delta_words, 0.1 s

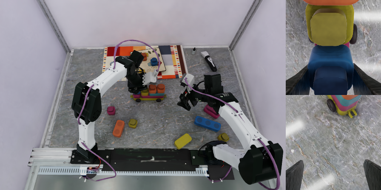R 171 790 423, -70 57 42, 51 0 86, 67. L -59 852 518, 36 93 4, -1 4 -100, 42. Camera 951, -3 87 49, 100 3 0

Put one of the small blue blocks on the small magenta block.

R open 1 L down 17 away 1 tipnear 2 tipleft 2 close 18
